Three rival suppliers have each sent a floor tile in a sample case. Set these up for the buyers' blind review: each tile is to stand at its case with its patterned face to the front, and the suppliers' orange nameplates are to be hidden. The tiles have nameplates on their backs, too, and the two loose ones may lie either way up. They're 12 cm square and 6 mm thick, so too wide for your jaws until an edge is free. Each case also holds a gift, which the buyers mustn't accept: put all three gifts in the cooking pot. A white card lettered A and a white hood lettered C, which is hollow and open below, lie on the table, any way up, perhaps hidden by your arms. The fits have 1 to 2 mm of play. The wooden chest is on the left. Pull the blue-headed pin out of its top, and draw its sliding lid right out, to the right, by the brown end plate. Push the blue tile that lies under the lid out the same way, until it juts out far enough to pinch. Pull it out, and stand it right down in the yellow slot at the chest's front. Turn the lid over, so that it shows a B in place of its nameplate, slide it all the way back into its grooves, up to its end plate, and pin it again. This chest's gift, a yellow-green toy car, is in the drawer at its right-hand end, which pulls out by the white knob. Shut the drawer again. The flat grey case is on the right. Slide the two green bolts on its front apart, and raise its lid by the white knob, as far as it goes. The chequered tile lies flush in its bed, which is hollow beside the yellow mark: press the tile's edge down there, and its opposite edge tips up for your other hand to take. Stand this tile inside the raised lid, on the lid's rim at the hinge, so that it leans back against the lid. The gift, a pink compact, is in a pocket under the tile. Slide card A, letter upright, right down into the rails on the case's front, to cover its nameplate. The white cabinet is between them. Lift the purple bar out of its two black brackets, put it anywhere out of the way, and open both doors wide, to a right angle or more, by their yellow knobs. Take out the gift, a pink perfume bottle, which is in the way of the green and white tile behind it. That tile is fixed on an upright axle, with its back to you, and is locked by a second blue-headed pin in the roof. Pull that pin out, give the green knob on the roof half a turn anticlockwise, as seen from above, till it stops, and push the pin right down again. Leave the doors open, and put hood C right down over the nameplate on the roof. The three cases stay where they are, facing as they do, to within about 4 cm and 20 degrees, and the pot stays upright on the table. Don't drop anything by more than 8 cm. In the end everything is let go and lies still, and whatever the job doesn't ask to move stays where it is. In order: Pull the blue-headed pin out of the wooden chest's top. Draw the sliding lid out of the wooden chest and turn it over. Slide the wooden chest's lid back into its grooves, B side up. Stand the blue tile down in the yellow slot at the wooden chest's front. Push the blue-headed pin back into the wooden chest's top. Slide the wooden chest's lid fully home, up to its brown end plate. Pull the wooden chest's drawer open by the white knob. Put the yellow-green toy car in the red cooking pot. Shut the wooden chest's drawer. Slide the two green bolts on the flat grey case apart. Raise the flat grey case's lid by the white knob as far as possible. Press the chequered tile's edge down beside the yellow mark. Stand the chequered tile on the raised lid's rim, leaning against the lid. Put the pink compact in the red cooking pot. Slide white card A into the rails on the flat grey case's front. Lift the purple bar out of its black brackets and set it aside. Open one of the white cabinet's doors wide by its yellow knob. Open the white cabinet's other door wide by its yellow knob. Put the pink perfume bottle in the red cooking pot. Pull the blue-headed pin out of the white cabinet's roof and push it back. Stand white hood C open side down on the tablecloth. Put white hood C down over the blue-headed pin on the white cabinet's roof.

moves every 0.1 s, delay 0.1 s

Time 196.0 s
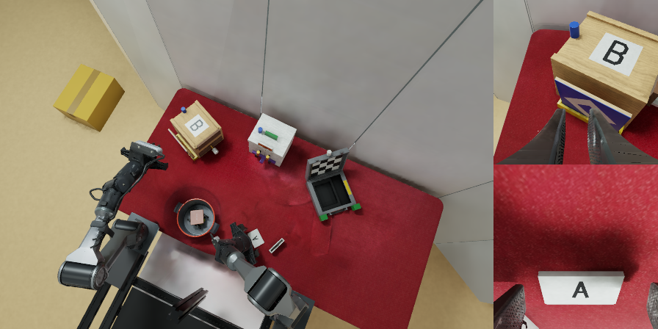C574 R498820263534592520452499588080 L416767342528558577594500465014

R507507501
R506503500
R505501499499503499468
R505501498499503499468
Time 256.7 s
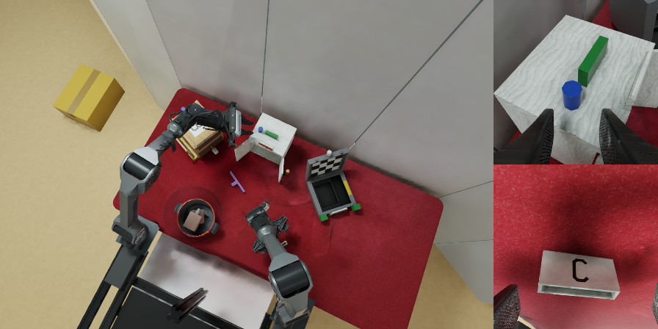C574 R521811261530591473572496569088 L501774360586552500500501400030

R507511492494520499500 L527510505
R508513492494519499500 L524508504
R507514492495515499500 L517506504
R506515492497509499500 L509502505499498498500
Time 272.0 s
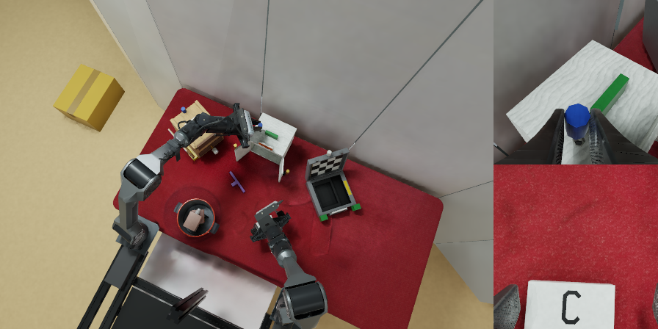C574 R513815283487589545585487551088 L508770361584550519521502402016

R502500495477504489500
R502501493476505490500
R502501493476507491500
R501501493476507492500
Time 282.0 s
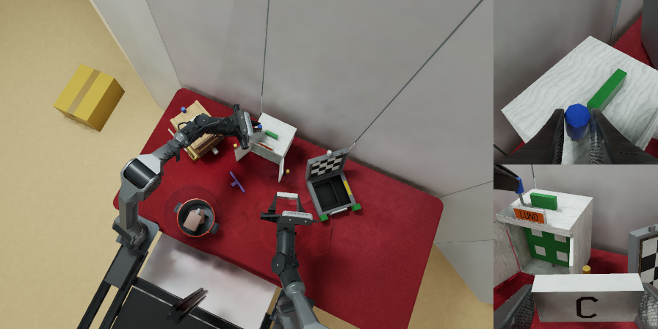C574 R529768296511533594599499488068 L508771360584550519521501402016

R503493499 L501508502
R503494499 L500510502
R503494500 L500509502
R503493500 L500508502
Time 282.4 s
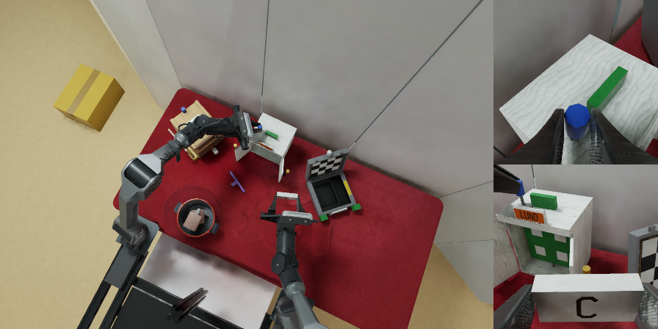C574 R529768296511533594599499488068 L508773360585549519521502402016

R503493499 L500507502
R503494499 L500507502
R503493500 L500507502
R503494500 L500507502
R503494499 L500507502
R503493499 L500507502
R503494500 L500506501
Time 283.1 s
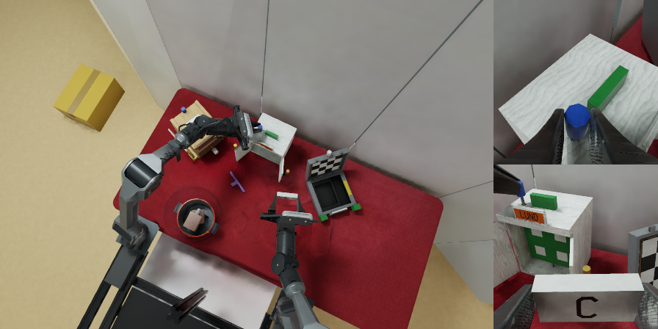C574 R529768296511533594599499488068 L508773360585549519521502402016

R503494500 L500505500
R503494499
R503494500
R503494500
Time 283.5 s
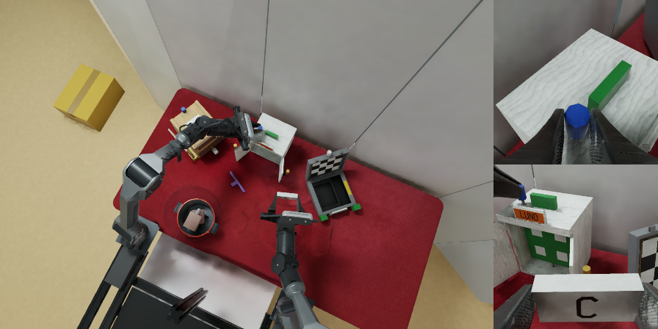C574 R529768296511533594599499488068 L508775360584550519521501402016

R503494499
R503494499 L499502500
R503494500 L499505500
R503494500 L500507500
R503493499 L499509500
R503493500 L499508500
R503494500 L499506500
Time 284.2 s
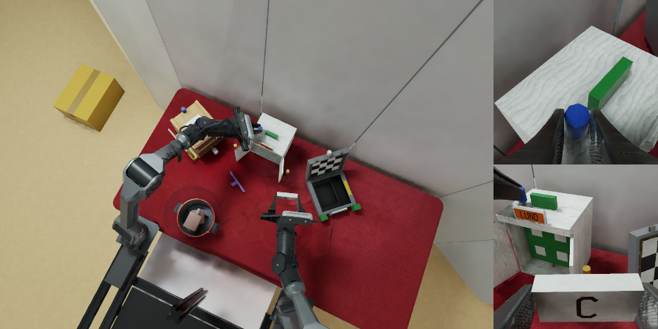C574 R529768296511533594599499488068 L508776360585550520521502402016

R503493500 L499504501499500500515
R503493500 L499504501498500500515
R503494499 L500503500499500500510
R503494500
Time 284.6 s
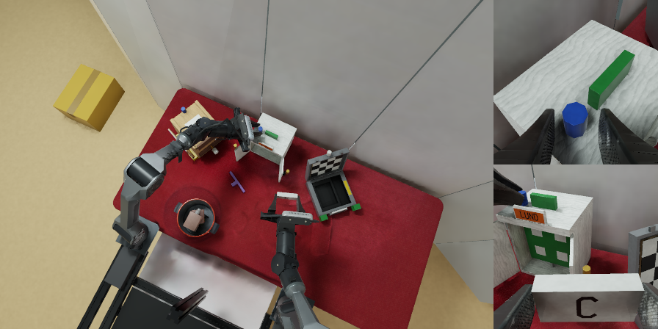C574 R529768296511533594599499488068 L508778360584550519521502402029

R503493500 L500498500
R503493500 L500497501
R501493506502503500490 L495494500
R499492513502504499490 L491490499
R496491527502507498490 L481483497
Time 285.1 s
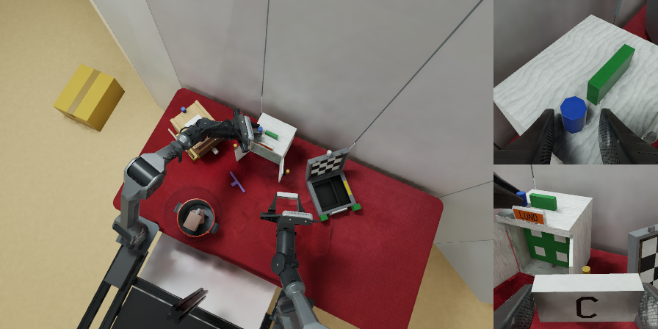C574 R529767297512532594599499487068 L507779359584551519521501402029

R493492537502509498490 L473474497
R494493533502508498490 L475473496
R494494534501509498490 L472474496
R492494536501510497490 L468474496
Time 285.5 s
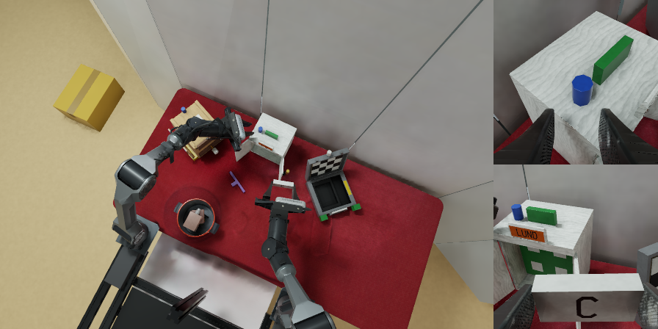C574 R526767307519532593598497481068 L499775359583551520523501403029

R491494538500510497490 L465474496
R491495538500510497490 L463474497
R491496538500510497490 L462474497
R490496538500510497490 L462475497
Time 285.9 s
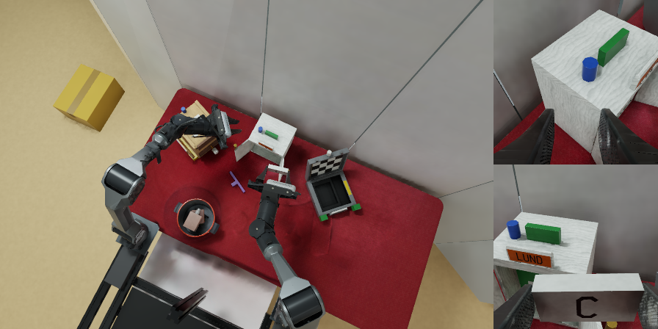C574 R521766320529531590596494471068 L488769360584551521523501403029

R490495538500510497490 L462475496
R491495536500510497490 L464476496
R492496531500509497490 L468478495
R496497520500506498490 L479483495
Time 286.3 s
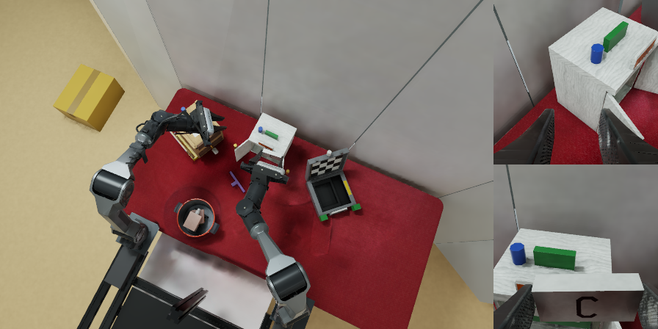C574 R517766333539531587592490462068 L475762360584550521523502403029

R497497516500505498490 L486487495
R497496515500505499490 L489489495
R496495515500504499490 L491490494
R496496513500504499490 L492490495
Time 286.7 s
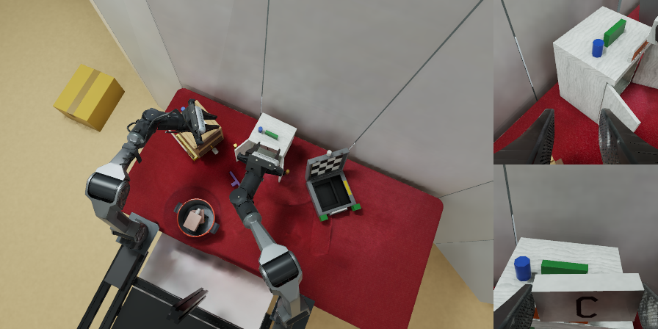C574 R515767340544530585590488458068 L470760360584550520522502403029

R497496510500503499490 L494490495
R498496508 L495491495
R499496507500503500490 L496492495
R499496507 L498492496
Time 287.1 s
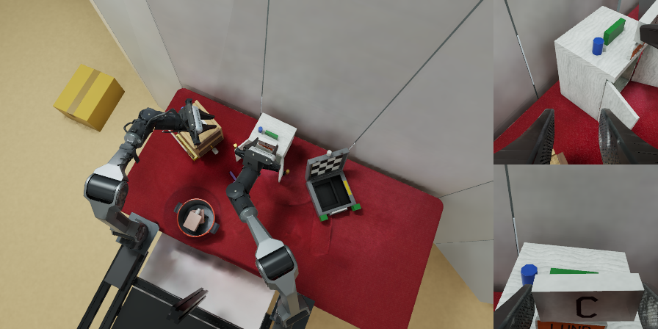C574 R514767343546530583589487456068 L468759360584550520522502403029

R498496508500503500490 L499493496
R498496506 L499493496
R499496503 L499492496
R500496501 L499493496
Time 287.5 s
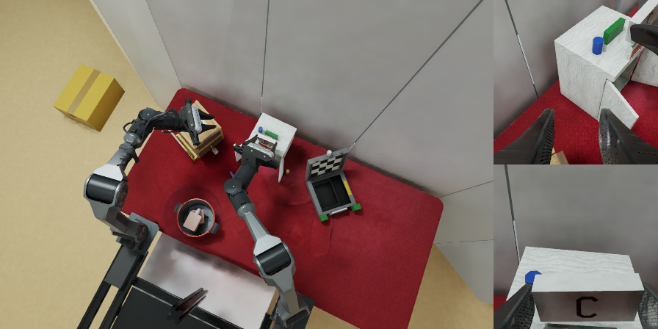C574 R513767346548531582588486454068 L467759360584550520522501403029

R501496500 L500493496
R501496500 L500493496
R501496500 L500492496
R501496500 L500492496
R501496500 L500492496
R500496500 L500493496
R500497500 L500492496
L500493497
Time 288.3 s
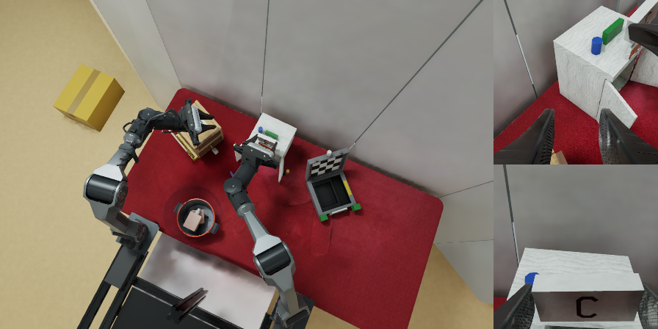C574 R513766346549531582587487453068 L467759360584550520522501402029

L499494498
L499494498
L499494498
L500494498
L500495498
L500495498
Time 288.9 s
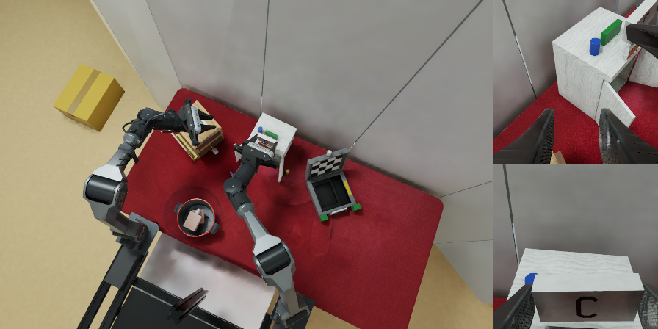C574 R513766346549530582587487453068 L467758359584550519522501402029

L500496499
L500496499
L500496499
L500496499
L500496499
L500497500
L500498500
hold
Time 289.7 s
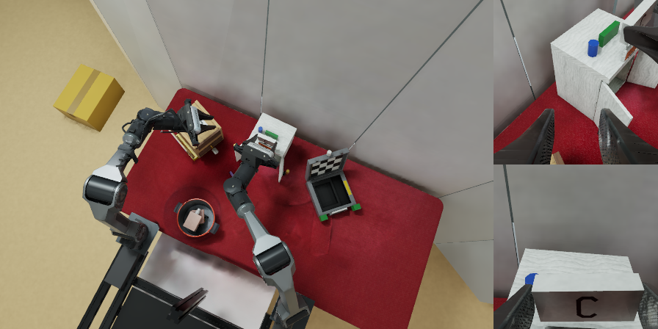C574 R513766346549530582587487453068 L467758359585550519521501402029

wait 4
R498501500
R497502499
R496503499
R495505498499499501490
R497505499
R498505499
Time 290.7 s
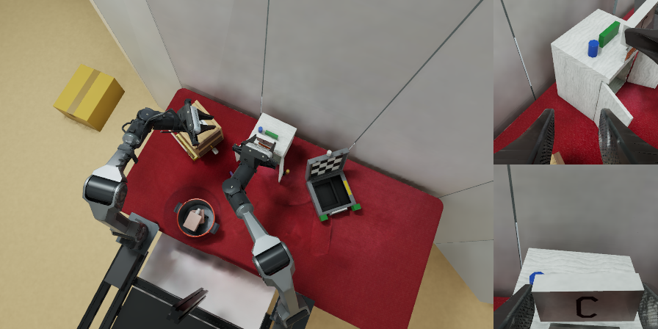C574 R512766345548530582587487453068 L467758359585550519521501402029

R499504500
R499504500
R499504500
R499504500
R499504500
R499504500
R499504500
R499503500
R499503500
R499503500
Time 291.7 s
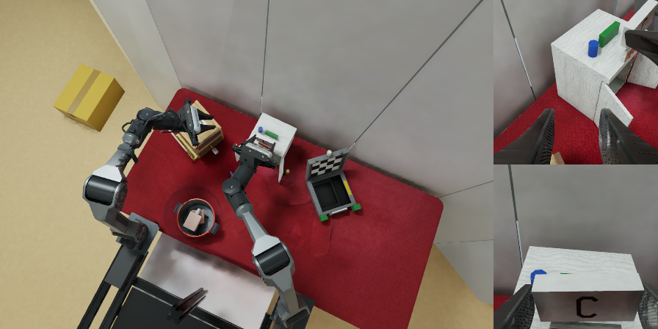C574 R512766345548531582588487454068 L467758359585550519521501402029

R500502500
R500502500
R500502500
R500502500
R500502500
R500502500
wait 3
R500503500
R500505499
R500508499
R499510500
R499509501
